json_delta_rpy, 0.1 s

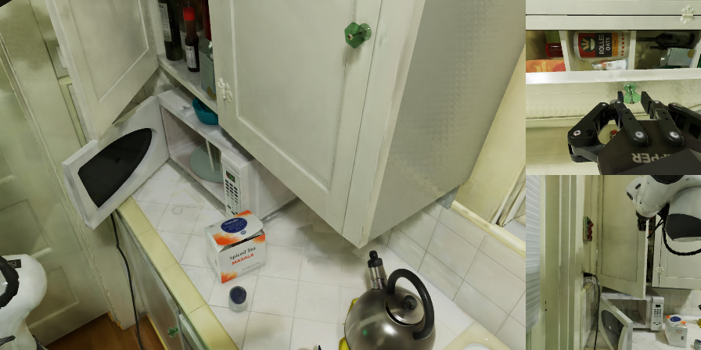R 425 147 725, 90 -44 -5, -3 4 -100, 33. Camera -120 -636 944, 67 36 -65, 47 -88 0

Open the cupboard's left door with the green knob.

{"arm": {"position": {"x": -2.4, "y": 21.7, "z": -0.1}, "rotation": {"roll": -0.1, "pitch": 0.0, "yaw": -1.4}, "grip": 0.00}}
